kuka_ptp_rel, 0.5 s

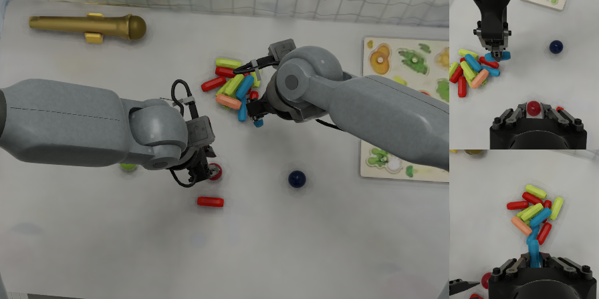R joints 22 57 -81 87 132 -41 32, 491 -42 79, 8 24 -97, 45 -88 -18, 18. L joints -37 -63 107 -105 -93 29 -7, 387 27 86, 11 -31 -94, -93 -36 1, 27. Camera 118 -16 1331, 23 2 -97, 9 -100 0

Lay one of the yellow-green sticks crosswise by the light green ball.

R: PTP_REL {A1 15.03, A2 -1.09, A3 -23.72, A4 13.25, A5 -51.16, A6 10.43, A7 -44.82}
R: GRIP(0.0)
L: PTP_REL {A1 3.45, A2 -2.74, A3 -5.97, A4 11.69, A5 -23.84, A6 -1.04, A7 -14.89}
